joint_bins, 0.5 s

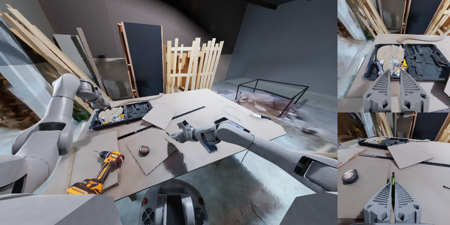R joints -46 -51 -46 -123 63 -46 -16, 397 3 64, 56 52 -64, 68 -73 0, 8. L joints 27 38 -5 -75 -61 79 37, 568 547 205, 62 25 -75, 39 -92 0, 33. Base. Camera -114 28 612, 84 0 -55, 0 -100 -1

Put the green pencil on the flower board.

128 175 118 131 125 107 90 5 128 128 128 128 128 128 128 72 128 128 128
